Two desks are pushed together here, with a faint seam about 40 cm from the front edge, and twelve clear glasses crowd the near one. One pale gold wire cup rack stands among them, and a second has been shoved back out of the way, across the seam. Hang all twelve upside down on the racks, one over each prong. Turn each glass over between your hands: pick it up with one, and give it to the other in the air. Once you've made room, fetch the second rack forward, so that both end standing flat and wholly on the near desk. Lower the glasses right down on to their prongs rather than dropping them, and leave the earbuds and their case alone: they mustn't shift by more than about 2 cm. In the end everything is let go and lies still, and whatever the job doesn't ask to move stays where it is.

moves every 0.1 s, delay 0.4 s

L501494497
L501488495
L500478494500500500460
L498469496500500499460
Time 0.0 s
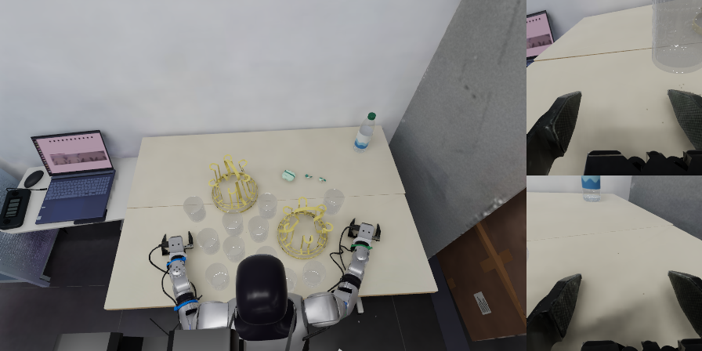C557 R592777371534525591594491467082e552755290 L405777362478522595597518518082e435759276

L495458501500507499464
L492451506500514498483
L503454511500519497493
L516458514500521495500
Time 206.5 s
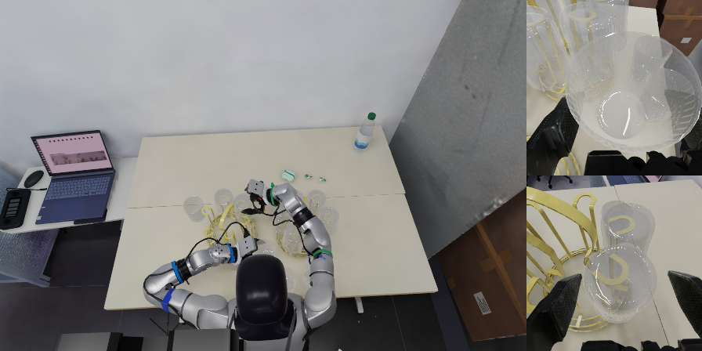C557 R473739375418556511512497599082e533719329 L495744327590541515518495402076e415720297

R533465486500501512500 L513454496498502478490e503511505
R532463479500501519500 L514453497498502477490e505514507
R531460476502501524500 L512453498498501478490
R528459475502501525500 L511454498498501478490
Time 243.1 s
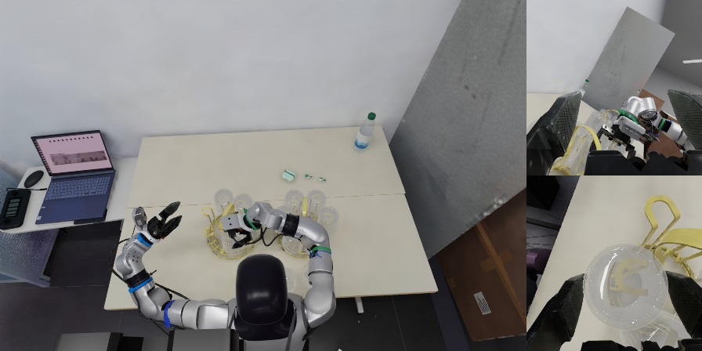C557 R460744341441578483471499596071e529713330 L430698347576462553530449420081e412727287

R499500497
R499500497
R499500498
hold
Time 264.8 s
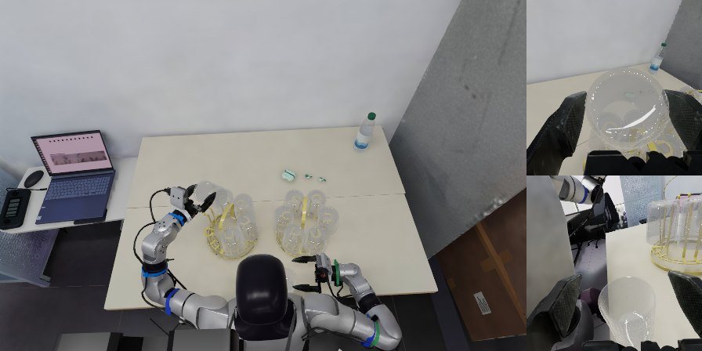C557 R516747311401515501503517598082e573729266 L446705369549518585587486453071e415721298

R515513498504498489500 L484507504492492508490
R509513499503499493500 L486507504494492507490
R506514499501499495500 L489504503495493505490e501488500
R504514499501500496500e501497503 L491501503496495504490e501487499
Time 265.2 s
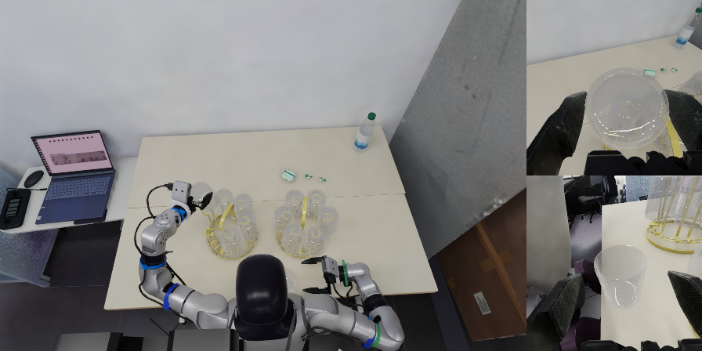C557 R523753310406533500502506600082e573727265 L442709370537540584592494462071e416714300

R501511498499500497500e502496503 L495499501499497501490
R498509499 L499498501
R496508499 L501495500503498498490
R496508499 L501493500504498498490
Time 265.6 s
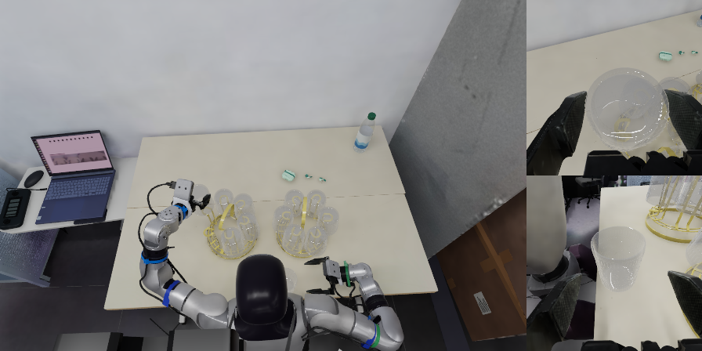C557 R525757310408539499500502600082e573728265 L439714371526551582595501469071e417710302

R496508498 L501492501504499497490
R497507499 L501491501504499497490
R499505498 L499489502505499497490e498497495
R500503499 L499488502505499497490e498497495
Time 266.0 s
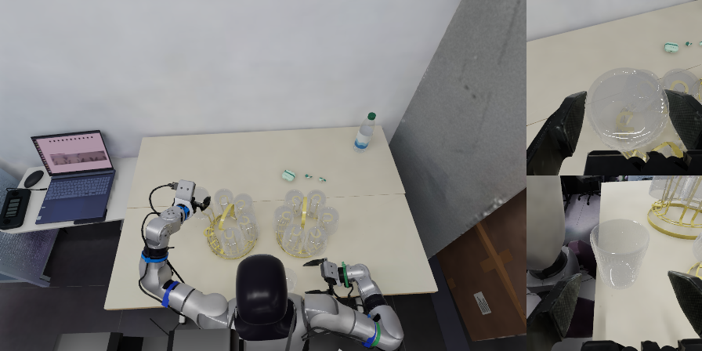C557 R523760310408540499500502600082e573728266 L439717370524554580595502470071e416710301

R501502499 L498489502504499497490
R501501499 L499490501503499497490
R501501499 L497489501503499497490
R502501499 L498489501503499498490
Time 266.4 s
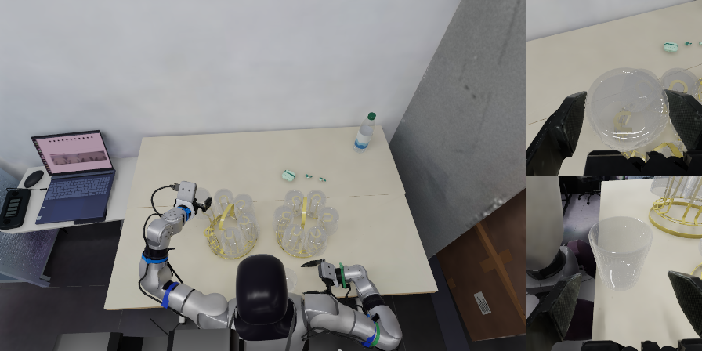C557 R522761310408540499500502600082e573729267 L440718370524553581595502470071e416710300

R502501499 L497493501
L498495501
L499497501
L499498501
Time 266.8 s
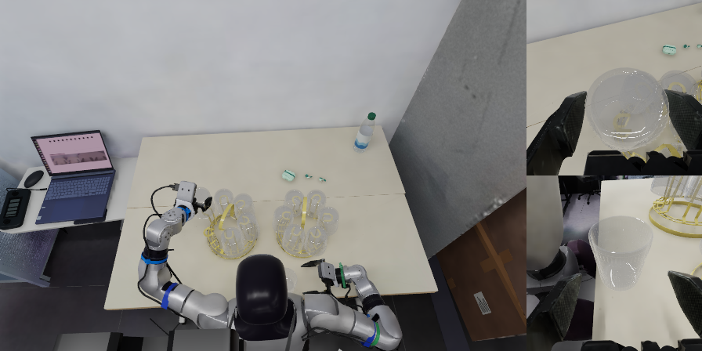C557 R522761310408540499500502600082e573729267 L440716370526552582595500470071e416710300

hold
hold
hold
hold
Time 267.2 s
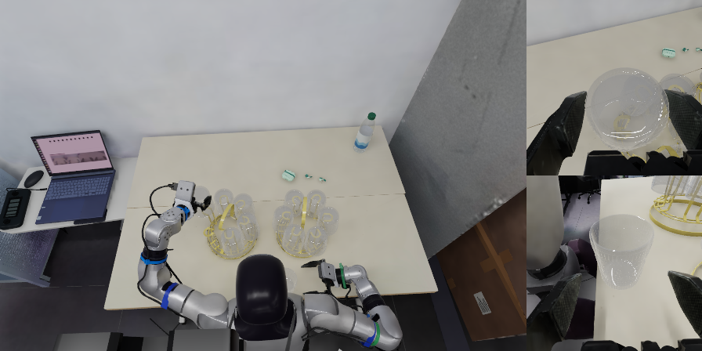C557 R522761310409540499500503600082e573729266 L440715371526550582595500470071e416710300

hold
R495503500 L500503500
R489506500 L501506501
R482510499 L500510501
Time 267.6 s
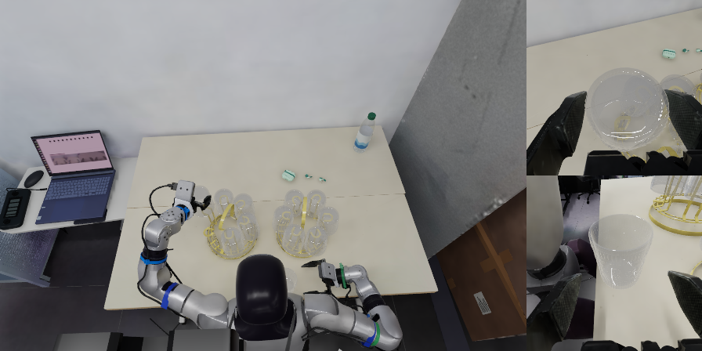C557 R522761310408540500501503600082e573729267 L440715371525550583595501470071e416710299

R477513498 L500512501
R474513499 L501513500
R472513498 L500511500
R473512498 L500513500
R474512497 L501513500
R480509497 L501515500501500501490
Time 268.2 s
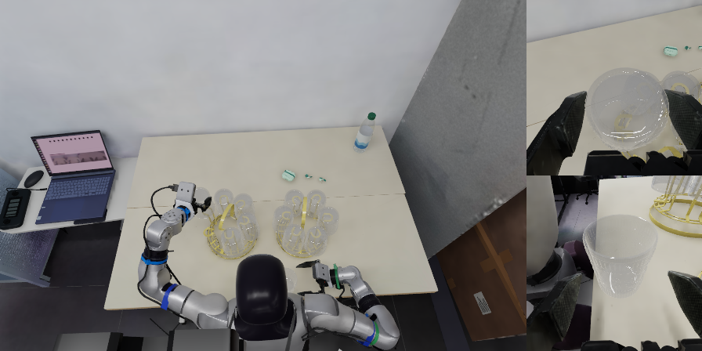C557 R516765310408540500502502600082e572733268 L440720371525551582596500470071e415712299

R485507497 L501516499
R491504497 L500518500
R494502498 L501520500e499516498
R496500498501499500477 L501518501501500500490e500516498
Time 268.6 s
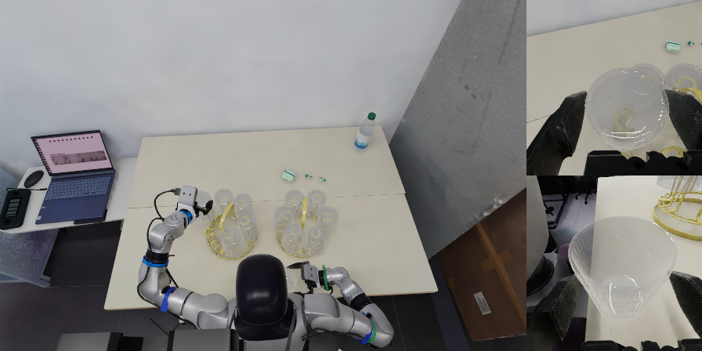C557 R508768310408540500502503600082e570737269 L440726371526552582595500470071e414715297

R496500498501499500477 L502516501
R497500498501499500485 L499508501
R497500498501499500485 L500508500
R498500498500499500485 L501509500
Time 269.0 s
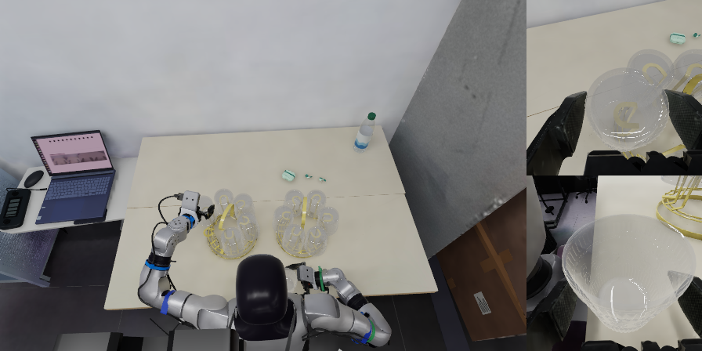C557 R506769310409541500502503600074e569738270 L441734370526553581595499470071e414719295

R498499499 L500510500
L501508500
L500507500
L501508499
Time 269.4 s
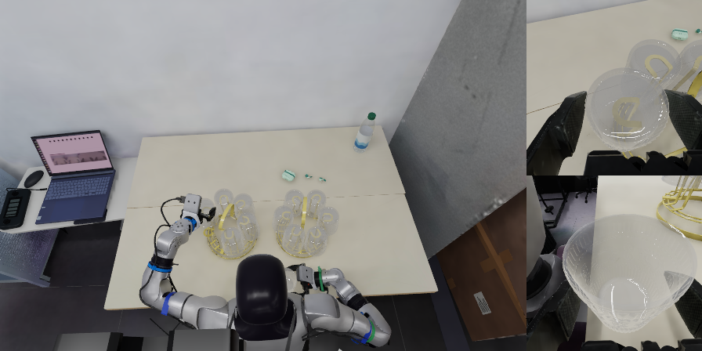C557 R506769310409541500501503600074e569738270 L440738371525553581596500471071e414722294

L501504500
L501504499
L501505499
L501505499
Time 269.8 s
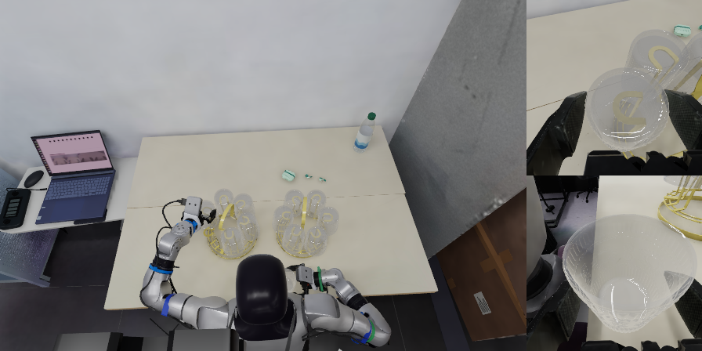C557 R506769310409541499501503600074e569738270 L440741371525552582596500471071e414724294

L501503499
hold
hold
hold
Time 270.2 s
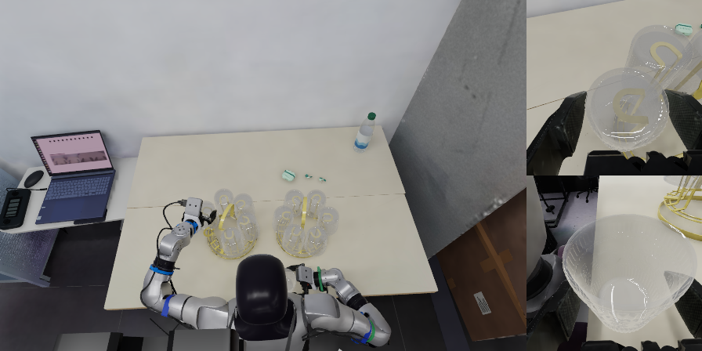C557 R506769310409541499501503600074e569738270 L440743371525552582596500471071e414725293

hold
hold
hold
hold
hold
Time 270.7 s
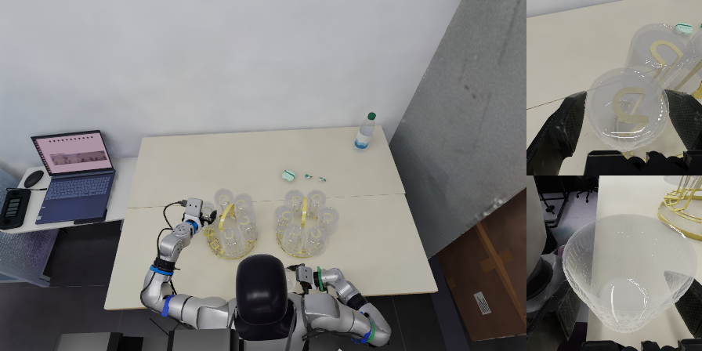C557 R506769310409541499501503600074e569738270 L440743371525552582596500471071e414725293

R500490500
R500480500 L500501500
R500467501502500501490 L500501500499500500514
R500460502504499502490 L500501500499500500512
R500470503503500502490 L500501500499500500510
R496472507510497503490 L500504499
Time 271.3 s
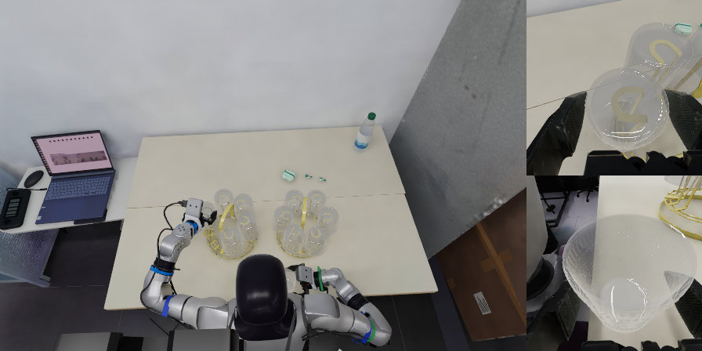C557 R506767309409542499500504600074e570736270 L440743371525552582596500471071e414725293

R492472510517495504490 L500504499
R489470511522493504490 L498497493
R488473510523493504490 L496491487
R489477510524494502490 L495485481
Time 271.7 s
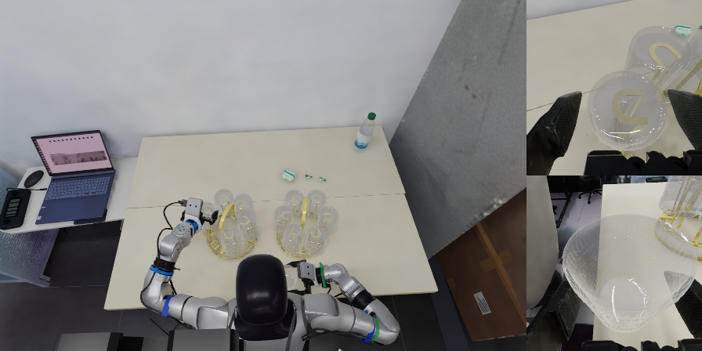C557 R506756310409540499499499600074e573731271 L440742371525551582596500471081e413724293

R489479510524494502490 L496482480
R490480512524494502490 L497479480
R490480514524495502490 L497477481
R490482514523496501490e498504519 L501477492500503495500
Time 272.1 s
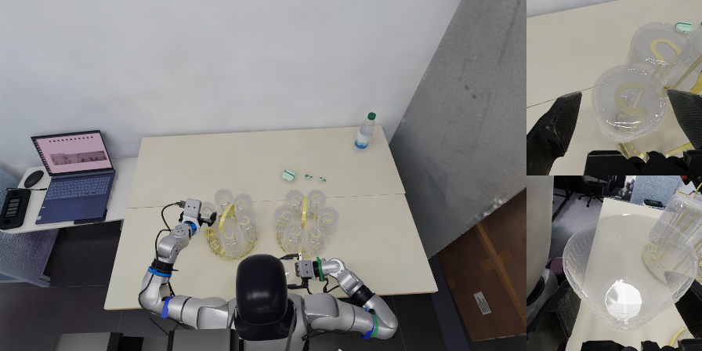C557 R501747313406535500490473596074e572733275 L438741367524553582596501471081e412722290

R490483516523497500490 L506476503500506492500
R491484516524498500490 L513479510497509487500
R492484517524499500490 L515487510494511485500e507501525
R493484517524499500490 L519494506491513484500e508504526
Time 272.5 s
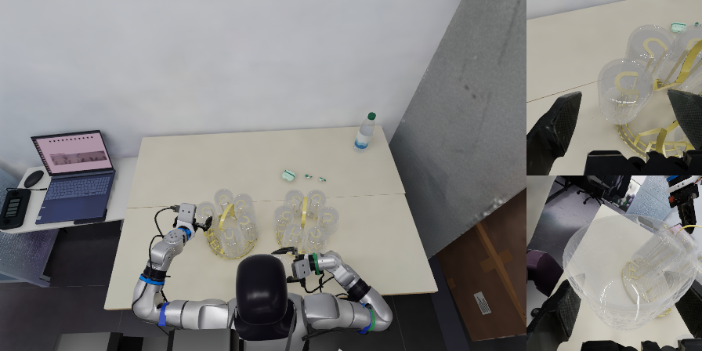C557 R497740316405532502484447583074e571736281 L437734361526552581595501470081e411718286

R494483517524500499490 L519497503491513486500
R497484517524501499490 L522495499491514486500
R500485518524502498490 L524494497491514486500
R502484519525502498490 L525494495491515486500
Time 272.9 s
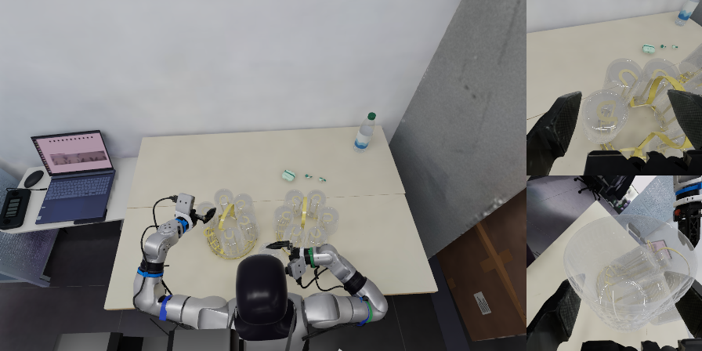C557 R494735320405530506481426564074e570737287 L444724365547545576588483456081e413716292

R503483520525503498490 L526494494491515486500
R505483519525503498490 L526493493491515486500
R507483519525503498490 L526491492492515486500
R509482520526504497490 L527491491492516487500
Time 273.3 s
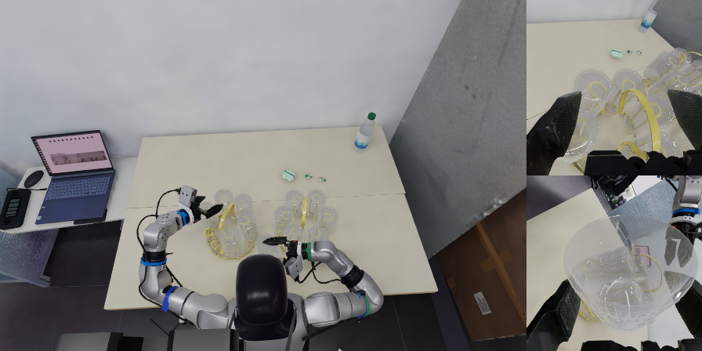C557 R493731324405530513478412541074e569737292 L453719365567539563574464443081e416716300

R510482520526504497490 L528491491491516487500
R511482521525504497490 L528490491491516487500
R512482521525504497490 L527490491491516487500
R512482521525504496490 L527490490491516488500
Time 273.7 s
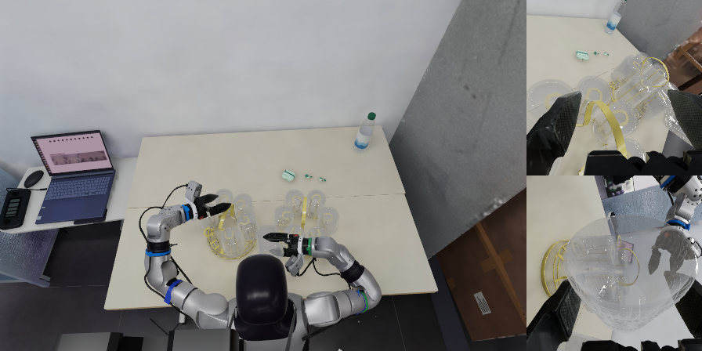C557 R494727329406528522475404515074e568737295 L462714363584530546555448434081e419715306

R513481520525504496490 L527490490491517488500
R515480520525504496490 L527489490491517488500
R516480519524504496490 L528491491491517488500
R516480518523503496490 L527492492491515490500
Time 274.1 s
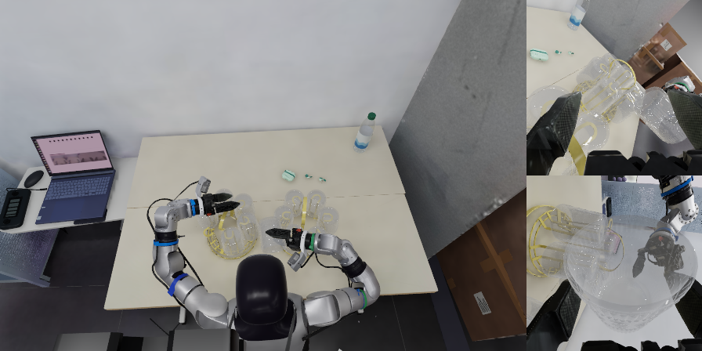C557 R496723334408525531470405487074e567736297 L472710361595517526531435431081e424714312

R515480516520503496490 L524492493493513491500
R512484514515503498490 L518494495495510494500
R510486511511503499490 L514495497497507496500
R509487510510503500490 L514496497498506498500
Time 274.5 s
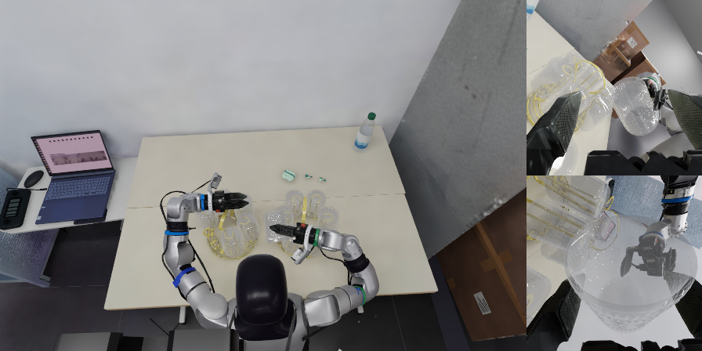C557 R500718339410521538464415462075e567735300 L482706358600503505506425434081e431712318

R508486509509503500490 L513497497498505498500
R508487509508502501490 L512497497498505498500
R507489508506502501490 L509498498499504499500
R507489508506502501490 L509498498
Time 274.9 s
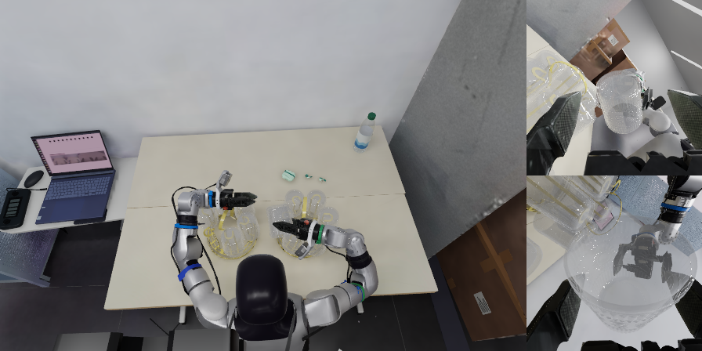C557 R503716342411519542460423451075e567734302 L487703357600495496494422438081e436711321

R507488508506503501490 L509499498
R507487508507502501490 L511499497
R506488507506502502490 L509497496
R505490506504502502490 L507496495
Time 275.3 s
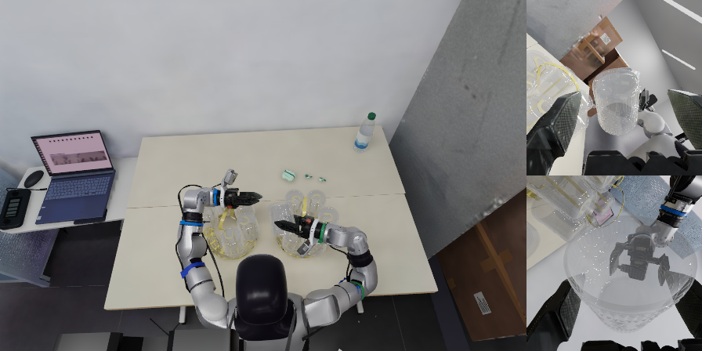C557 R504715344412518543458427446075e566733303 L490702357599493492489421440081e439710322

R504491505502502503490 L504499497e498496499
R503491505501502503490 L503499497e498496499
R503491505501502503490 L503500497
R503491505501502503490 L503498497
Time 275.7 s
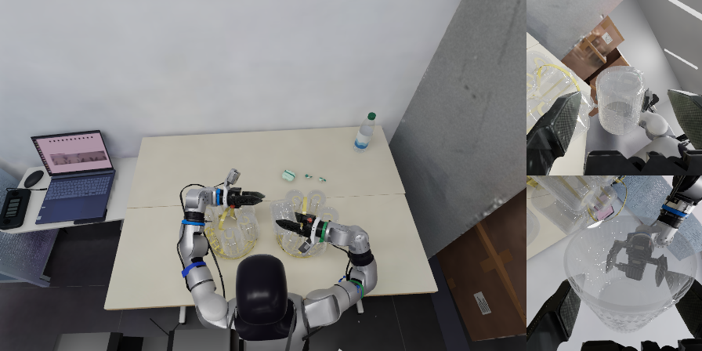C557 R505714344412517544457431442075e566733303 L492703357600494493491421439081e440710322

R503493504501502503490 L502498498
R502495502 L501499499
R501497501
hold
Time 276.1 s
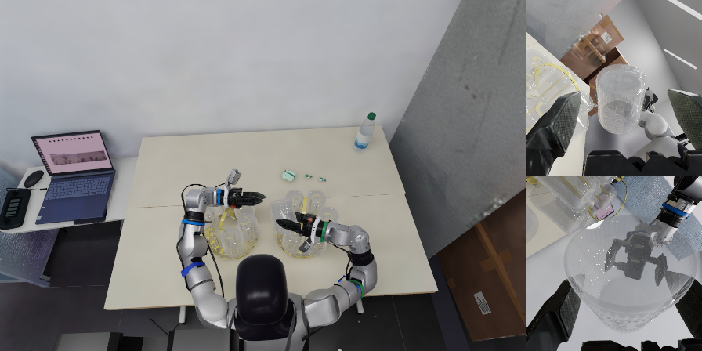C557 R505713345412516545458431442075e566732304 L493703357599494492490421439081e439709322

hold
hold
L504499499
L509499499
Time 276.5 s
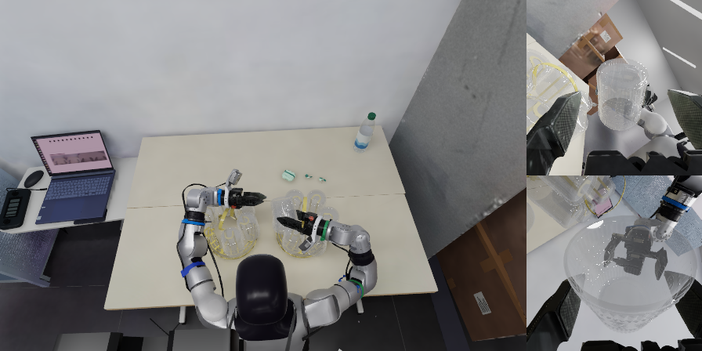C557 R506711345412514546458430442075e566732304 L493703356599494491490421440081e439709322

L516499497
L521500496
L523500495
L522499496
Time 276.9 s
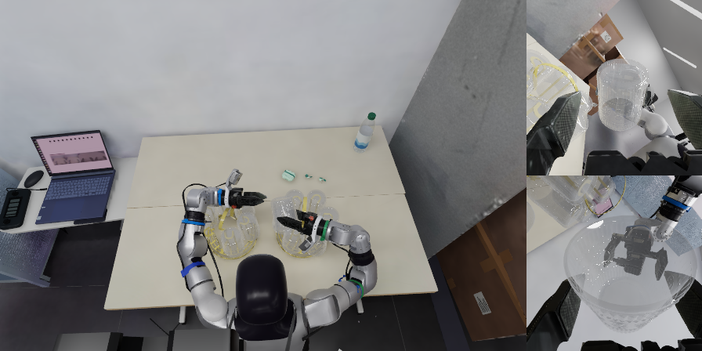C557 R506711346412514546458430442075e566732304 L494702357599494492490422439081e440710323

L517498496
L513498497
L511499498
L510499498
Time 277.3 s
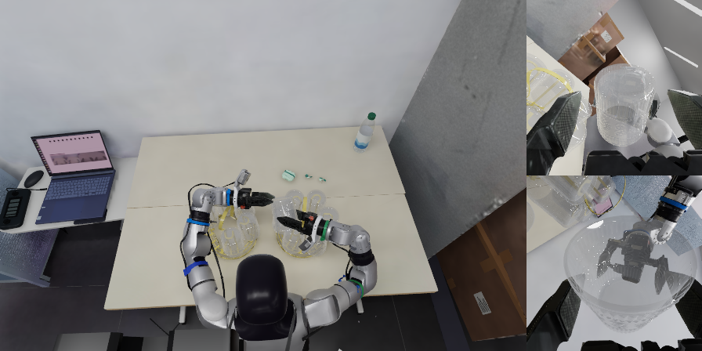C557 R506711346412514546458430442075e566732304 L502702356599494491490421439081e442711323

L509500498
L506500499
L506500498
L507500499
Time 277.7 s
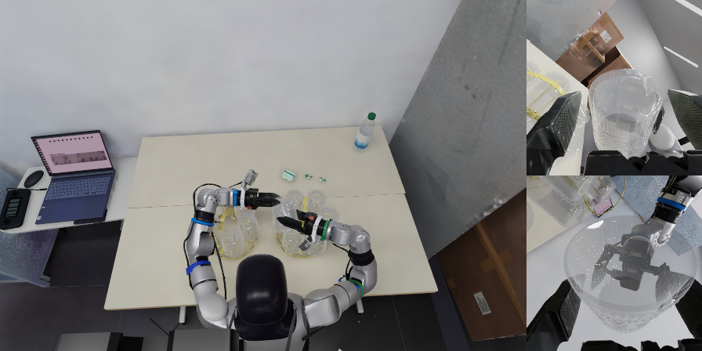C557 R506711346412514546458430442075e566732304 L506702355599494491490421439081e444712324

L506500499
L504500499e506507501
L503499499e505507501
L501502500500499500474
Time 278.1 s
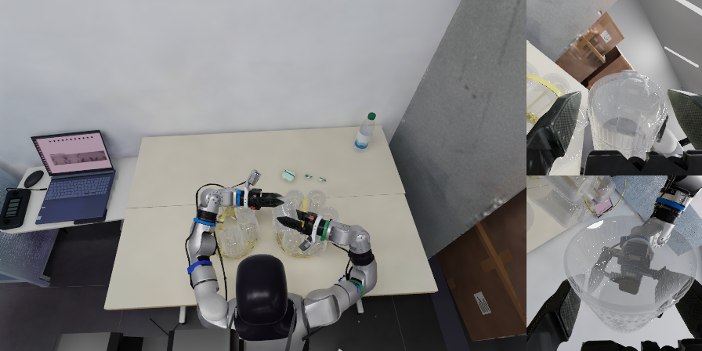C557 R506711346412514546458430442075e566732304 L509702355599494491490421439081e446713325

L499502501500499501474
L500502499500500500484
L500501499500501500486
L500501499500501500486
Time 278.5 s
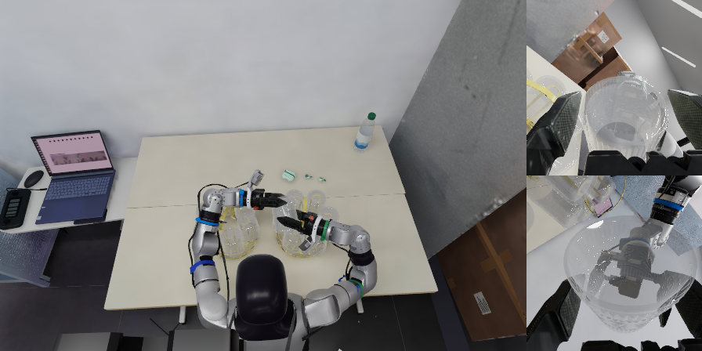C557 R506711345412514546459430442075e566732304 L510701355599494491490421439071e447714325

L500502499500501500486
hold
hold
hold
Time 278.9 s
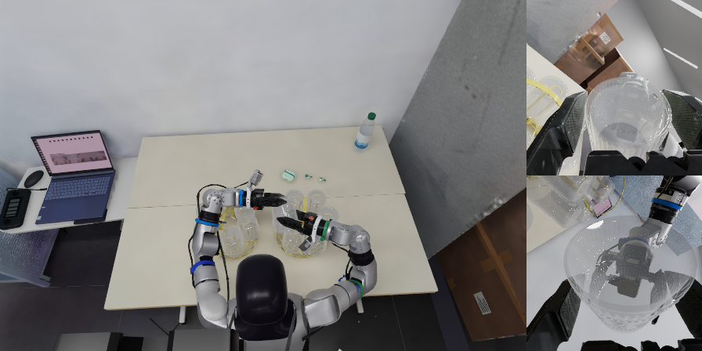C557 R506711345412514546458430442075e566732304 L510701355599493491489422439070e447714325

hold
R500500501500500500514
R500500501500500500508
R500500500500500500507
